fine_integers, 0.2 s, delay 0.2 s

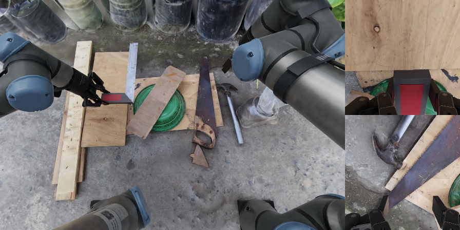R 576 -191 200, 8 17 -98, -64 76 8, 60. L 472 313 133, 0 -34 -94, 100 1 0, 45. Camera 211 31 704, 31 1 -95, 0 -100 -1
57584,-19111,20044,-10230,28257,1964,6042,47212,31327,13336,20192,20465,-3564,4479

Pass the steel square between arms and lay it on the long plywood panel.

63823,-29861,17030,-3233,30644,1041,6031,50308,39921,7822,20082,20558,-3541,477
